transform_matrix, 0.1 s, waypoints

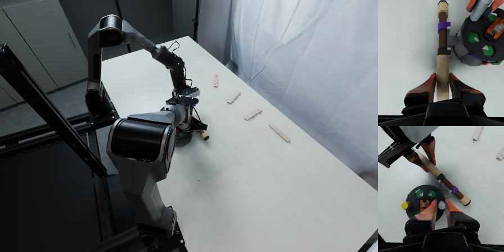R 264 -35 86, 36 31 -88, 66 -75 0, 14. L 325 80 35, -1 -41 -91, -100 4 -1, 26. Camera 14 -423 688, 33 51 -79, 84 -54 1
right matrix: 0.657 0.664 0.357 0.264 0.585 -0.748 0.314 -0.035 0.475 0.002 -0.880 0.086; gripper: 0.014
left matrix: -0.040 -0.999 -0.011 0.325 -0.909 0.041 -0.414 0.080 0.414 -0.006 -0.910 0.035; gripper: 0.026

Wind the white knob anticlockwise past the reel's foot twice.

right matrix: 0.667 0.657 0.352 0.270 0.578 -0.754 0.312 -0.025 0.470 -0.004 -0.883 0.087; gripper: 0.000
left matrix: -0.044 -0.999 0.001 0.326 -0.911 0.040 -0.411 0.082 0.411 -0.019 -0.911 0.035; gripper: 0.000
